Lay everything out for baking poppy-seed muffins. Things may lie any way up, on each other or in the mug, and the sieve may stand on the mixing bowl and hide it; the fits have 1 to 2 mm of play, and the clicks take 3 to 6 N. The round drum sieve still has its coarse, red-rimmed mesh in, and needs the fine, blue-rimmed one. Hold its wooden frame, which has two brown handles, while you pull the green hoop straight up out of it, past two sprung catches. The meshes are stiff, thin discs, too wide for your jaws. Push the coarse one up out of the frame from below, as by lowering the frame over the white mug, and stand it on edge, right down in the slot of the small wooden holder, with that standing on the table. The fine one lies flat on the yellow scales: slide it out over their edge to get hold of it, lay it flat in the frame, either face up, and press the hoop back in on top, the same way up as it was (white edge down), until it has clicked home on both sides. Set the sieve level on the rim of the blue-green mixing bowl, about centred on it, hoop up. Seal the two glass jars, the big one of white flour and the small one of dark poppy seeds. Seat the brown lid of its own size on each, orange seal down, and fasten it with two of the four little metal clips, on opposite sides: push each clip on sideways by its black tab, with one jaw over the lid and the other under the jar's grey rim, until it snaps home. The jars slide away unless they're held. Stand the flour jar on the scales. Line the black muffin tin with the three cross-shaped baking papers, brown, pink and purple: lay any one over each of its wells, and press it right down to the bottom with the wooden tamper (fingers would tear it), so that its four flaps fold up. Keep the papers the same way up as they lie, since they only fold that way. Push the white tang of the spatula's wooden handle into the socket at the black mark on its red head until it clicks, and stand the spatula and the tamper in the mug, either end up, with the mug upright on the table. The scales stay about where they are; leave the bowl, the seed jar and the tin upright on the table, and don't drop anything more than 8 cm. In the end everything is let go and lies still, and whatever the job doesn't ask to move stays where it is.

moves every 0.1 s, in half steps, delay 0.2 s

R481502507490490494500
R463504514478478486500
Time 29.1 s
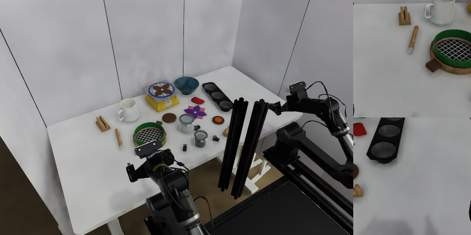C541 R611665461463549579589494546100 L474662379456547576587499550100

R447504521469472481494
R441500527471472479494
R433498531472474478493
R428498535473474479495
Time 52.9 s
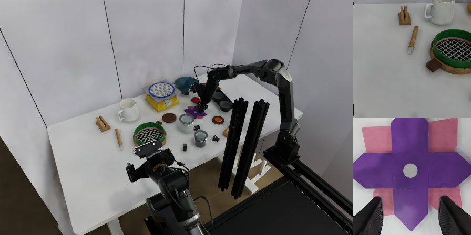C541 R533706497476597508532500595046 L474662379456547576587499550100

R498520499
R498522499
R501522498
R501518498
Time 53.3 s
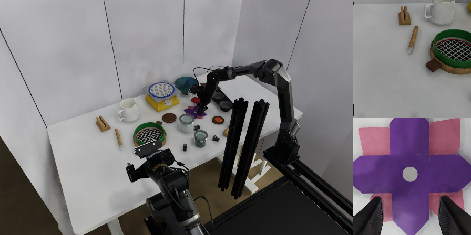C541 R532708497476597508532500595046 L474662379456547576587499550100

R501518498
R501518498
R501516498
R504518498
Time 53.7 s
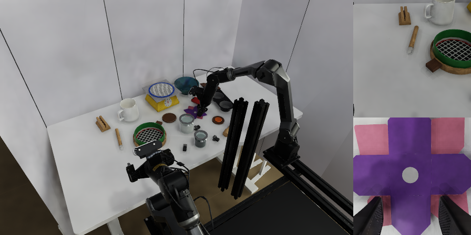C541 R532711497477597509532500595046 L474662379456547576587499550100

R504520498
R500500500
R500500500
hold
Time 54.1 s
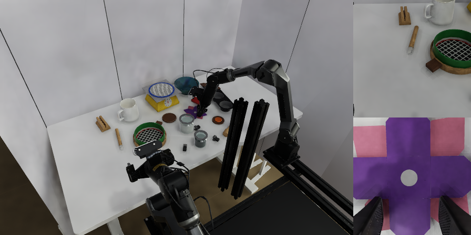C541 R532712497475596510533499595046 L474662379456547576587499550100

hold
hold
hold
R501502498500500500495
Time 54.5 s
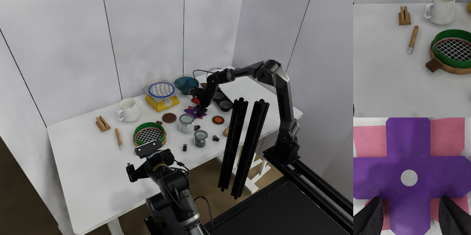C541 R532712497476597509533499595046 L474662379456547576587499550100

R500502500500500500495
R500502500500500500495
R500502500500500500495
R500502500500500500495
R500502500500500500495
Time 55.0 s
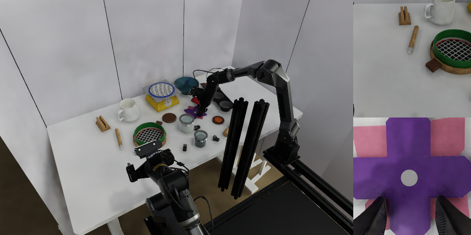C541 R532712497476597509532499595038 L474662379456547576587499550100

R500502500500500500495
R500502500500500500495
R500502500500500500495
R500502500500500500495
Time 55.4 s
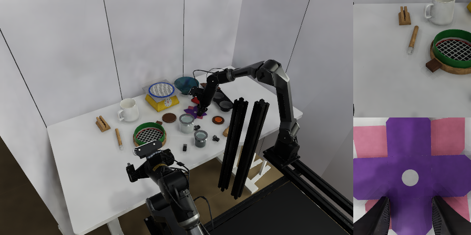C541 R532712497476597509532499595035 L474662379456547576587499550100

R500484500502500501508
R500468500
R501454498
R500442500
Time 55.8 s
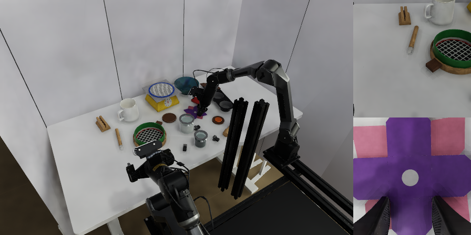C541 R532712497476597509532499595035 L474662379456547576587499550100

R518434521
R537434539503504502500
R553436552503504502500
R543448544
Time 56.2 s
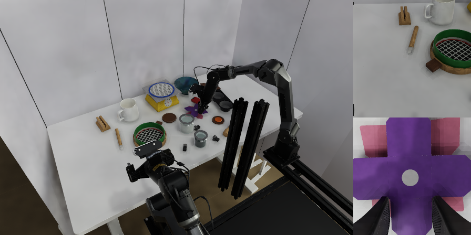C541 R534706498477597508532500595035 L474662379456547576587499550100

R543454544504502505500
R549458547504504505500
R558456555502504504500
R545462542
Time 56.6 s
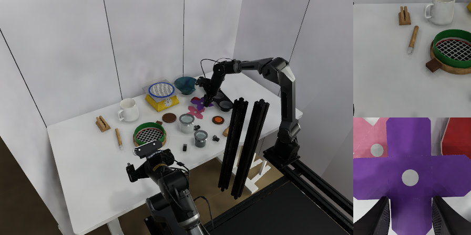C541 R542701505478597509534499594035 L474662379456547576587499550100

R545472542
R550478548504502505500
R556482554504504505500
R543482544502504504500
